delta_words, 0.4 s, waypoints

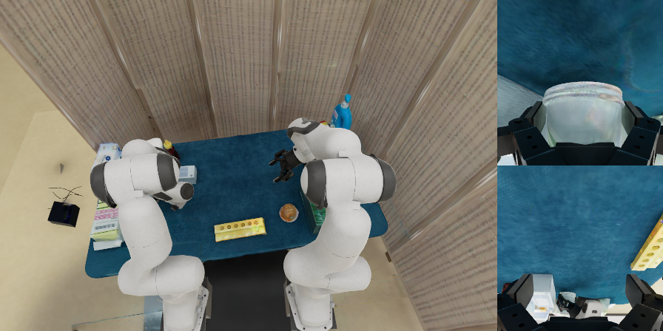R 86 1046 676, -70 71 -11, 15 0 -99, 85. L -491 1176 642, -66 67 34, -44 2 -90, 69. Camera 1209, -2 83 56, 100 3 0

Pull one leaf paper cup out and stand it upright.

R left 18 up 2 away 10 tipnear 1 tipleft 8 close 1 L right 8 up 12 near 17 tipnear 7 ccw 15 tipright 18 close 40
